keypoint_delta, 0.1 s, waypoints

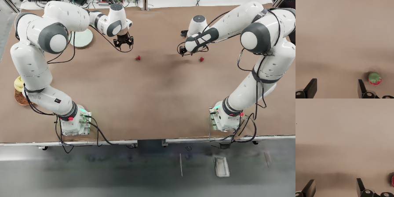R 307 1070 758, 3 100 0, 99 -3 12, 64. L -168 1020 783, 0 100 -2, 98 0 19, 64. Camera 1131, 0 94 35, 100 0 0

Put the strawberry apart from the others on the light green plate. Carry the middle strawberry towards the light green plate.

R584489476487498500496504501 L556525478495499505505499503
